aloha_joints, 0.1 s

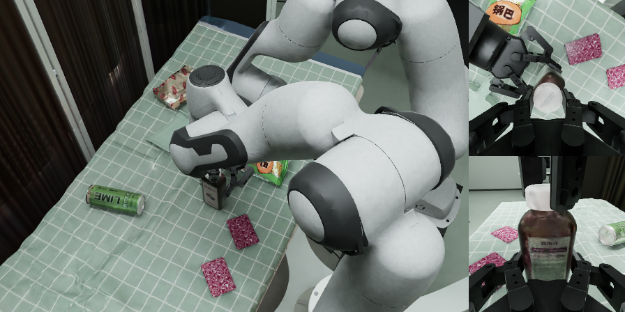R joints 14 28 -3 -138 98 110 150, 417 38 74, 3 95 -31, 100 -3 0, 57. L joints -2 -3 -25 -143 -2 140 74, 416 42 165, 0 0 -100, -58 81 0, 38. Camera 40 574 1183, 29 -48 -83, -86 -51 0
[-0.030, -0.046, -0.437, -2.492, -0.036, 2.449, 1.298, 0.45, 0.244, 0.484, -0.053, -2.408, 1.713, 1.912, 2.623, 0.68]

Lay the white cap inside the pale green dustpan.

[-0.025, -0.053, -0.444, -2.494, -0.042, 2.446, 0.942, 0.10, 0.245, 0.487, -0.054, -2.405, 1.712, 1.911, 2.624, 0.30]
